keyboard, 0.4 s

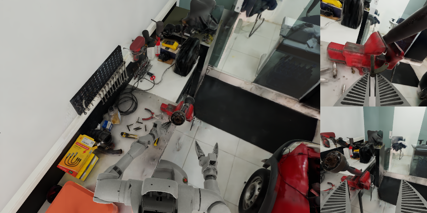R 314 1173 422, 10 35 93, 99 -1 -10, 119. L 110 1464 695, 59 45 67, 81 -33 -49, 11. Camera 1562, 2 86 50, 100 -2 0

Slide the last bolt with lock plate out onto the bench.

R> x1 L> a49 f9 s21 k14 q7 j1 x11
